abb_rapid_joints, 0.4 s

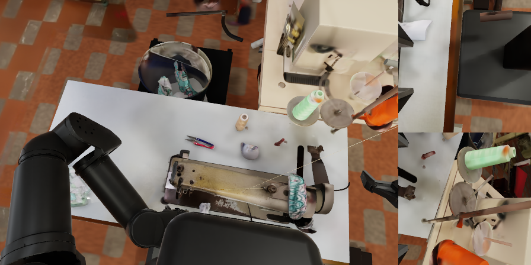R joints 23 -19 -41 -132 2 54 65, 353 -433 264, 74 32 -60, 38 -92 -2, 106. L joints 112 150 38 -139 -50 43 -67, 97 88 82, 0 0 -100, -9 100 0, 53. Camera 158 43 944, 29 5 -95, 17 -99 0
T_ROB_R: MoveAbsJ [22.6,-19.3,-41.2,-131.6,2.3,54.2,64.9], vmax, fine, tool0;
T_ROB_R: g_MoveTo 106.5;
T_ROB_L: MoveAbsJ [112.5,150.5,37.5,-139.1,-49.9,43.5,-66.6], vmax, fine, tool0;
T_ROB_L: g_MoveTo 52.9;

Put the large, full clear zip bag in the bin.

T_ROB_R: g_MoveTo 106.6;
T_ROB_L: MoveAbsJ [96.4,128.9,19.3,-142.9,-55.0,30.1,-53.9], vmax, fine, tool0;
T_ROB_L: g_MoveTo 53.0;
